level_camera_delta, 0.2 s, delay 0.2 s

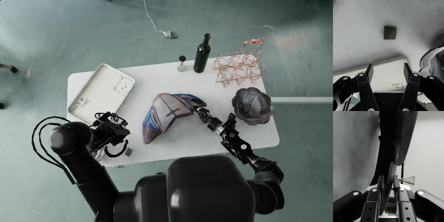R 155 1102 371, -64 22 73, -11 -97 20, 18. L -276 1040 237, -25 93 29, -76 0 -65, 60. Camera 1166, -1 95 31, 100 1 0

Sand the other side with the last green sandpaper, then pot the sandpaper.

R502501500500520500501 L499500499500500500501
